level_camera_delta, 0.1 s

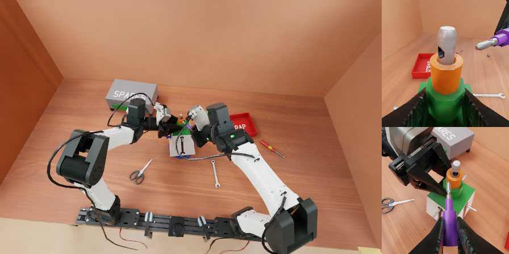R 22 662 428, -53 65 55, 72 0 69, 14. L -28 719 489, 98 18 12, 13 -1 -99, 34. Camera 920, 2 83 55, 100 -2 0

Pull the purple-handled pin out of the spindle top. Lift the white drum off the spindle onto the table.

R505501500500501499486 L498500502500499500488
